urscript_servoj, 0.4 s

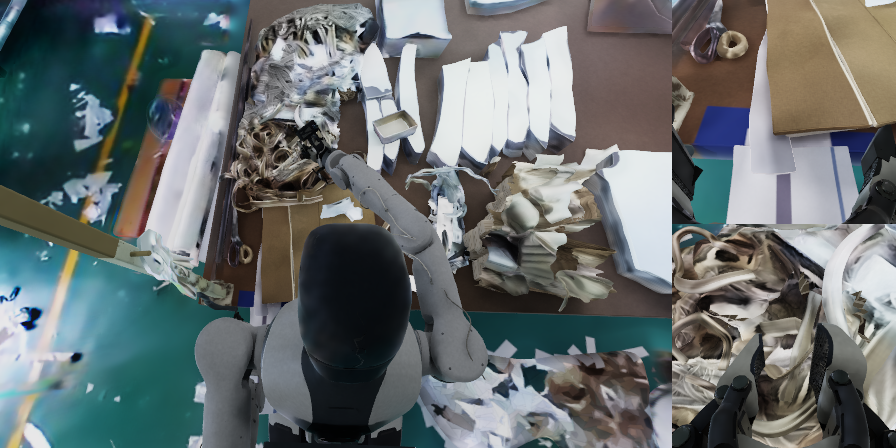R joints 2 -98 -29 -33 18 -6 0, 682 152 161, 67 67 -33, 71 -71 0, 36. L joints 171 -96 -96 -122 92 -9 49, 99 264 71, 99 0 -17, 0 -100 1, 121. Camera 22 9 1166, 33 2 -94, 3 -100 -1
servoj([0.0390, -1.7082, -0.5100, -0.5727, 0.3194, -0.0994, -0.0060]) # right
rq_move(180) # right
servoj([2.9858, -1.6794, -1.6703, -2.1224, 1.6021, -0.1655, 0.8625]) # left
rq_move(0) # left

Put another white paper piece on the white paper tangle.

servoj([0.2647, -1.4926, -0.5143, -1.0167, 0.3344, 0.0136, 0.1200]) # right
rq_move(179) # right
